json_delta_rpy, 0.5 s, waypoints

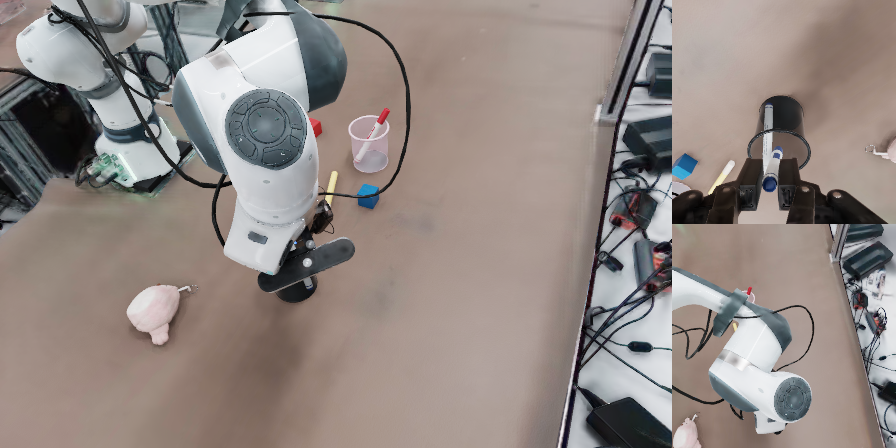R 551 -221 177, -30 30 -91, -66 -75 -3, 13. Camera 883 -596 744, -37 57 -74, 90 43 -12

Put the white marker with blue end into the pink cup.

{"arm": {"position": {"x": -2.5, "y": 50.3, "z": 87.8}, "rotation": {"roll": -5.9, "pitch": -4.0, "yaw": -0.3}, "grip": 0.00}}
